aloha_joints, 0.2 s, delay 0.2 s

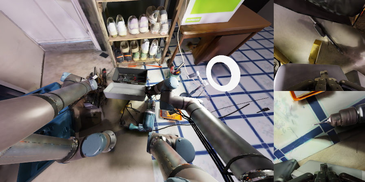R joints 83 -99 140 -142 -68 -70, 399 -73 124, 22 36 -91, -90 42 -5, 0. L joints 106 -80 124 -129 -131 77, 432 341 117, 11 -65 -75, 87 43 -25, 0. Camera 77 -3 770, 47 5 -88, 5 -100 -3
[1.843, -1.391, 2.159, -2.243, -2.282, 1.349, 0.00, 1.448, -1.735, 2.443, -2.470, -1.186, -1.219, 0.00]

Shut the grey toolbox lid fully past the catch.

[1.833, -1.383, 2.173, -2.270, -2.283, 1.337, 0.00, 1.462, -1.716, 2.447, -2.496, -1.188, -1.204, 0.00]
